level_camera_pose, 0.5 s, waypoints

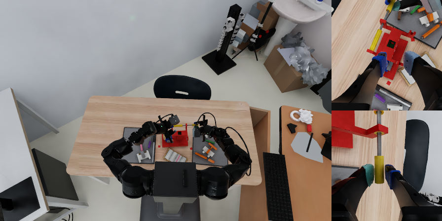R 164 1112 491, -56 59 58, -3 -71 70, 13. L 23 1012 424, 60 75 29, 42 1 -91, 24. Camera 1246, -2 88 47, 100 2 0
R541778373444559558497429570013 L506753356560575529542501409024

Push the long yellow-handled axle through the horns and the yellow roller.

R539778373444559558497429570000 L505750353561574529547496412025
